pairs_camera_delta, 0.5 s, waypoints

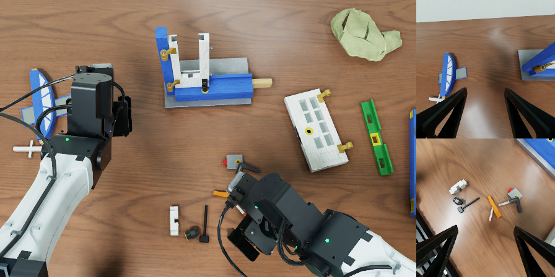R 74 138 804, -41 -1 91, 62 -73 27, 91. L -204 -65 841, -13 -38 92, 99 -4 12, 60. Camera 901, 0 -34 -94

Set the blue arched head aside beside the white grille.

R: position x=+0 y=+0 z=+0 | L: position x=-158 y=-10 z=+65 rotation rx=-30.9 ry=+5.6 rz=-13.4 grip=+1
